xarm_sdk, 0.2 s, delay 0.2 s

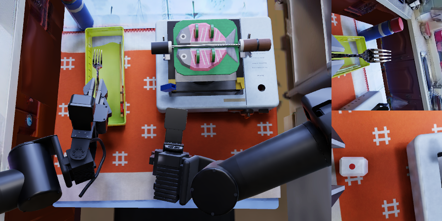R 246 13 95, 17 -1 -99, -10 -99 -1, 57. L 418 199 169, 90 0 -43, -7 -98 -16, 13. Camera 230 11 843, 19 2 -98, 1 -100 -2
right.set_servo_cartesian([246.3, 12.5, 94.5, -179.5, -9.7, -5.9])
right.set_gripper_position(456)
left.set_servo_cartesian([418.5, 198.8, 169.2, -159.8, -62.9, -22.4])
left.set_gripper_position(101)

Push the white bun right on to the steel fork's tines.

right.set_servo_cartesian([246.8, 12.7, 82.7, -180.1, -9.7, -5.3])
right.set_gripper_position(466)
left.set_servo_cartesian([421.5, 199.0, 172.1, -159.7, -63.4, -22.4])
left.set_gripper_position(0)
